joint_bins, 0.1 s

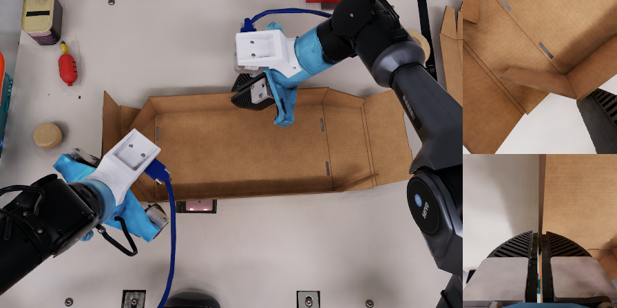R joints 12 124 -95 43 67 -99, 402 -39 203, -6 62 -78, -100 -7 2, 3. L joints -40 81 -46 12 47 -8, 239 140 207, 29 -4 -96, -61 -78 -15, 95. Camera 122 -29 834, 27 1 -96, 0 -100 -1

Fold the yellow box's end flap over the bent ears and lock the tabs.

128 129 127 128 129 128 0 113 132 124 144 133 105 255
